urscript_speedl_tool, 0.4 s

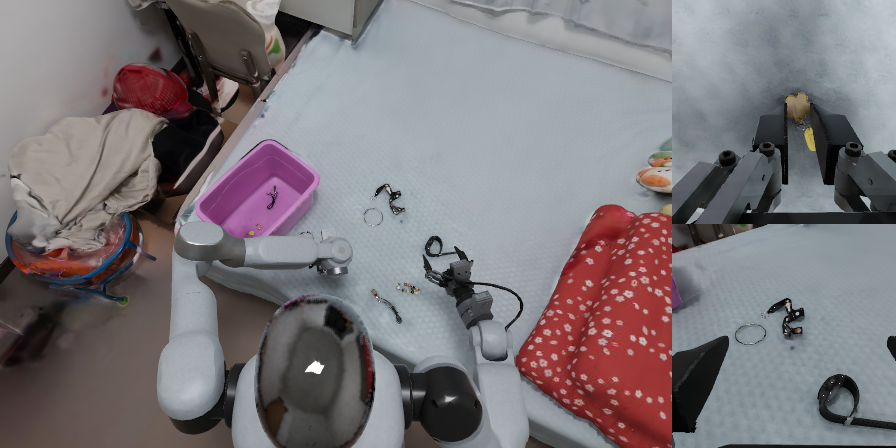R 325 1115 434, -26 31 92, 96 0 27, 98. L 9 1315 437, -3 99 17, 99 0 17, 17. Camera 1337, 2 91 42, 100 -2 0

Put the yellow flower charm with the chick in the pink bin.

speedl(in_tool([0.000, 0.000, 0.000, 0.00, 0.00, 0.00]), a=5) # right
rq_move(0) # right
speedl(in_tool([0.108, -0.066, -0.178, 0.00, 0.00, 0.05]), a=5) # left
rq_move(255) # left
